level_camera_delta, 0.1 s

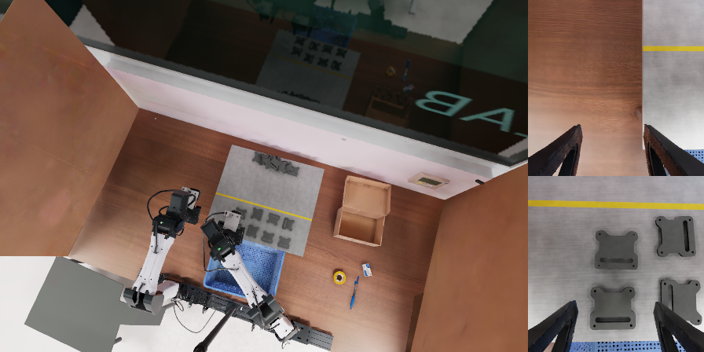R -138 1298 150, 17 85 49, 96 -3 -28, 64. L -302 1246 217, 11 92 39, 96 0 -27, 50. Camera 1475, -1 96 27, 100 1 0

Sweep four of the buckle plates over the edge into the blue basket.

R533490518499493502465 L558511508502506498480
